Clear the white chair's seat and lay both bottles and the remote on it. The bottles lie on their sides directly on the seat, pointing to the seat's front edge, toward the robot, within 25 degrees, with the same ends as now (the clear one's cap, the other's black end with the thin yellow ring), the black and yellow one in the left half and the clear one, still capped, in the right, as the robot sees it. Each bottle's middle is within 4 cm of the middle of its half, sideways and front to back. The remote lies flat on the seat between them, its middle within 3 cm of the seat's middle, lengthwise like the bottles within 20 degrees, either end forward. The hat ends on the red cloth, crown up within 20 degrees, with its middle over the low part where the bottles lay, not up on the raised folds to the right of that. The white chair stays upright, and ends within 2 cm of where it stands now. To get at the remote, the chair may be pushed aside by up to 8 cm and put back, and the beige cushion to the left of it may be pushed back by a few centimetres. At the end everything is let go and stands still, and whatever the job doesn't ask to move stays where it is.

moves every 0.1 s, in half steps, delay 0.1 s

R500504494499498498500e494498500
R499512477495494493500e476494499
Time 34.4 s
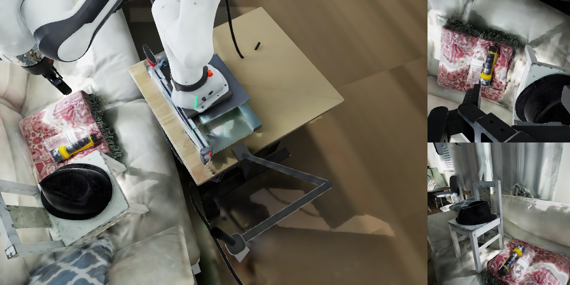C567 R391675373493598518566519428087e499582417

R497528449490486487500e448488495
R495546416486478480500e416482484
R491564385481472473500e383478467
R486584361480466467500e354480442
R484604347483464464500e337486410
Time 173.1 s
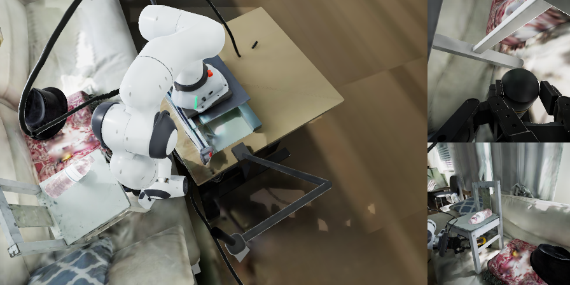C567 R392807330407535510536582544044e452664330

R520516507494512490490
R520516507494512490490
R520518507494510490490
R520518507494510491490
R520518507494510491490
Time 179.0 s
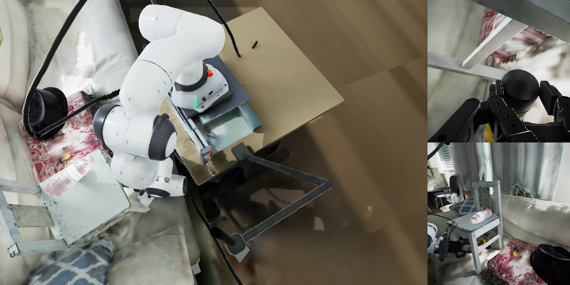C567 R391811337407533516536583543044e451669330

R459460484509478518490
R462458485509478518490
R463458487511478517490
R463458489511478517490
R465458488511478517490
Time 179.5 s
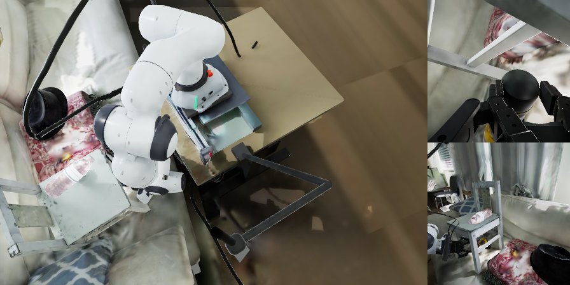C567 R387810338405530512532581550044e451670330

R464460486512478515490
R465462484512478515490
R465468482511478511490
R467472481512480508490
R468476480511480506490
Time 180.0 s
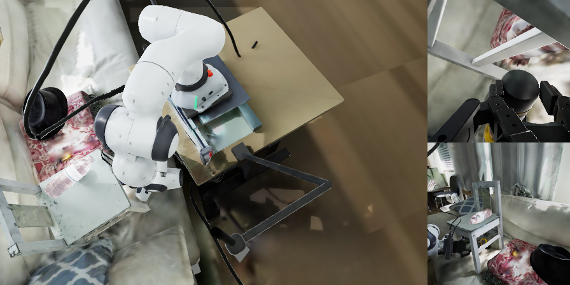C567 R384808338404528507527578557044e452670330

R470480480512482504490
R478480483512486504490
R487480488512490502490
R496480491510494503490
R502478495509496501490
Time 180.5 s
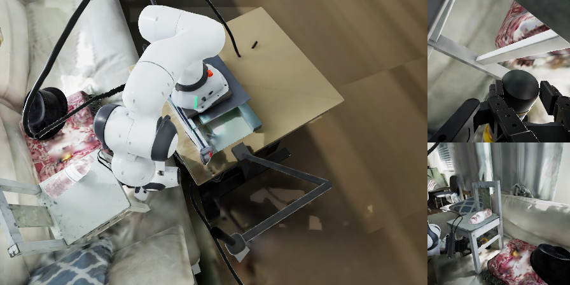C567 R382808337404527504524575562044e451669330

R506478500509498501490
R513480501507502501490
R517480506505504502490
R519480505505506502490
R517480506503506503490
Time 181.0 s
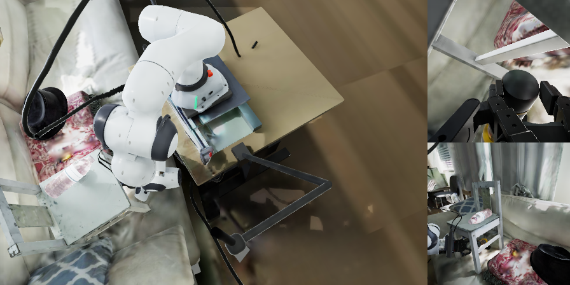C567 R383807337404528506526574562044e452669330

R517478506503508503490
R517478506501508504490
R517478506501510504490
R515478505500510504490e492484501
R513478506499510503490
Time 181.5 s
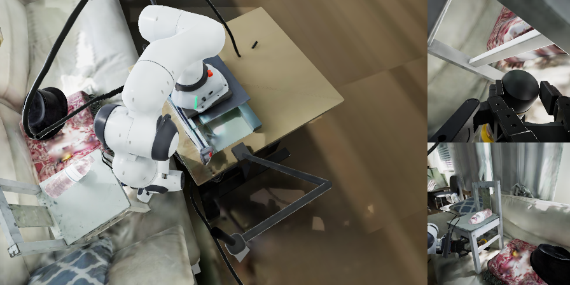C567 R387808339405529512530574560044e452668330

R511478506497510503490
R511478506497510503490
R512476508498512505490
R512476508496512506490
R510476509495510504490
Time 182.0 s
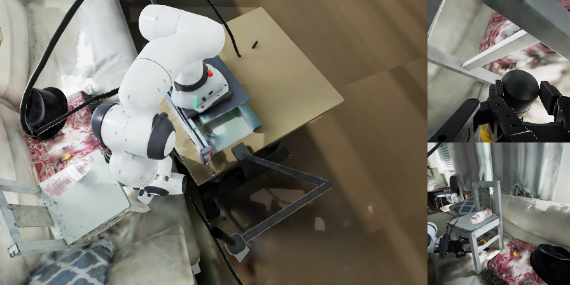C567 R390808340407531518536575556045e450667330

R507476508495510504490
R508476510493510505490
R509474512493512503490
R509474512493510503490
R509472512493510503490
